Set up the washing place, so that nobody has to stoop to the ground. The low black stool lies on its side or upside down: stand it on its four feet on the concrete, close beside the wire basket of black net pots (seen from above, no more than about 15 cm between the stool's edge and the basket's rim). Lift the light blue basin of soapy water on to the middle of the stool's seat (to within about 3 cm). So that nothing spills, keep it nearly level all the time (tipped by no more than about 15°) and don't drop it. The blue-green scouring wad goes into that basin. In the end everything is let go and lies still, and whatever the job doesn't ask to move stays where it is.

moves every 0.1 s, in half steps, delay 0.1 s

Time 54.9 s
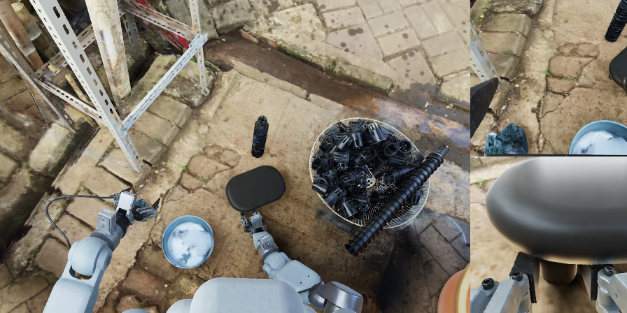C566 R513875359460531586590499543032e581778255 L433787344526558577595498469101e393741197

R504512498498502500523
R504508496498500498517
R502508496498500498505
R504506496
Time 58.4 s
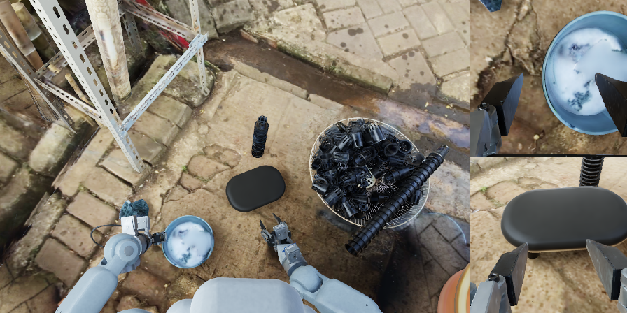C566 R535840337466548581592499540054e624756232 L437834315512595530597483516061e386743214

R544438490498502500500 L495538480486492501500
R541438488498504500500 L499526486490494498500
R540436490 L500520490492494498500e483484529
R539438488498502500500 L500512494e474470535
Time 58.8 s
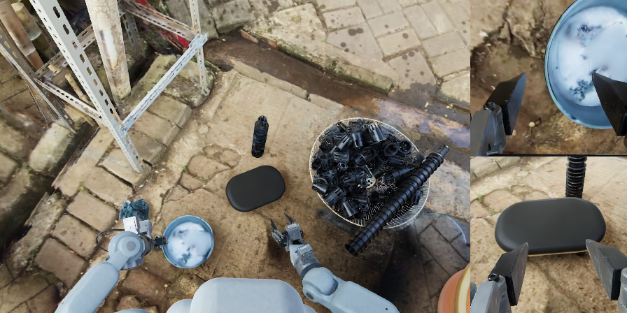C566 R544828335467549581593499538054e633745230 L437841311511597522596484523058e384742219

R544436490498504498500 L498504498
R540436490e531438486
R520462493e517462487 Le481472527
R518470493 Le476464533
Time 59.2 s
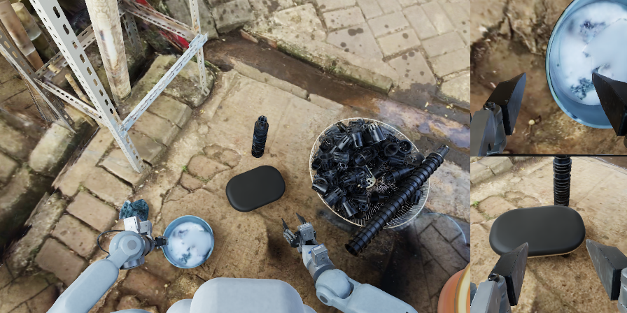C566 R553817333470550581593499536054e640732228 L437842310511597520596484524058e381739224

R522468493498502500500
R526464495
R518468497 Le489482517
R516476497 Le487476521
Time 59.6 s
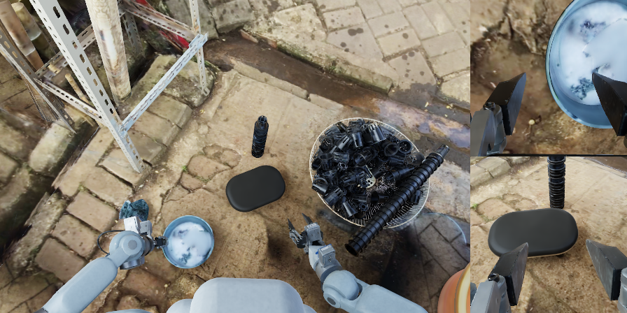C566 R557812331470551581594499535054e644725228 L437842310511597520596484524058e378734228

R512480497
R506490498
R504492500500502500500
R506490500 Le493484514
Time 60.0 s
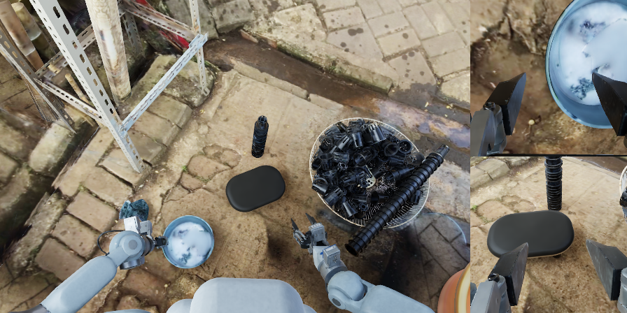C566 R559809330470551581594499535054e645720228 L437842310511597520596484524058e377732230

R510486500 Le491482516
R512486499
R508488500
R504492500
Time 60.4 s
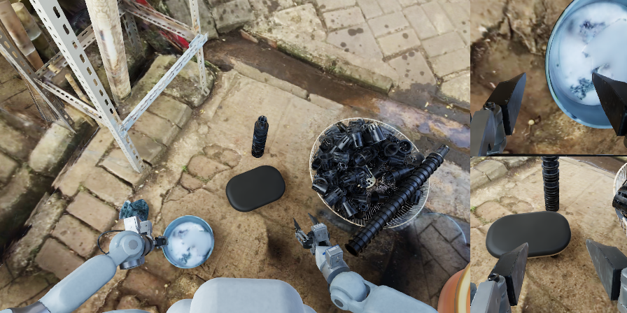C566 R561807330471551581594499534054e646717229 L437842310511597520596484524058e376730232

R500496502
hold
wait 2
L498512498498502500494
L498524496496502498494
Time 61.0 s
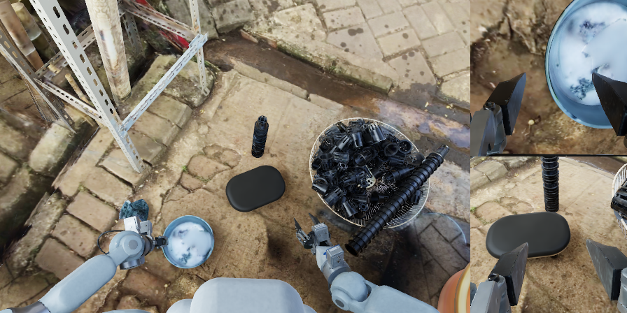C566 R561806330471551581594499534054e646716229 L437842310511597520596484524057e376730232

L496548494490502498489
L494568492486502497491
L492548496490500498494e507518524
L492544500494500500495e505510528
